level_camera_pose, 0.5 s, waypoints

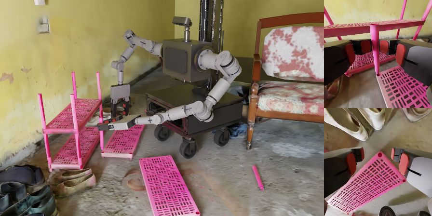R -381 946 2398, -7 100 1, 76 4 65, 106. L -420 781 1809, -87 26 43, 46 7 88, 2. Camera 1042, 0 34 94, 100 0 0
R405737849493600501576504565106 L395695702413526543546507588002

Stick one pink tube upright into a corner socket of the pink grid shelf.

R405737849493600501576504564106 L395697702413526543546507589000
